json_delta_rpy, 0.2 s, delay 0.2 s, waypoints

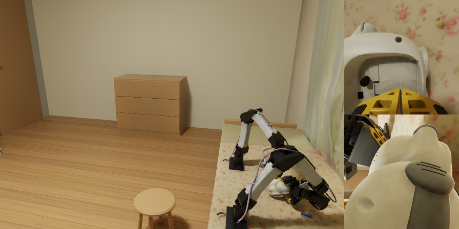R 245 -79 87, -48 80 -35, 37 -17 -91, 88. L 203 16 82, -13 -54 -83, -42 79 -44, 0. Camera -82 -1403 900, -23 93 -30, 97 24 0

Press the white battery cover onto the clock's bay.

{"right": {"position": {"x": -0.1, "y": 0.1, "z": 0.2}, "rotation": {"roll": -0.6, "pitch": 0.1, "yaw": 0.5}, "grip": 0.86}, "left": {"position": {"x": 0.1, "y": 0.0, "z": -0.1}, "rotation": {"roll": 0.1, "pitch": 0.1, "yaw": 0.2}}}
